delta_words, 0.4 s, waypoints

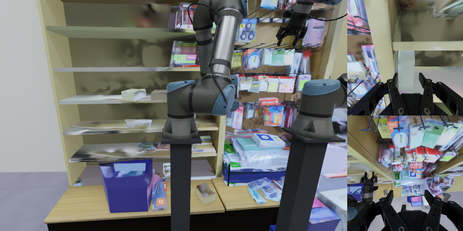R 663 -138 1100, -2 88 48, 100 0 2, 88. L 313 137 1259, -7 -16 98, -100 0 -7, 65. Camera 887, 0 25 97, 100 0 0

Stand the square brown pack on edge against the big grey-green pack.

L left 1 up 5 near 11 tipright 1 open 23
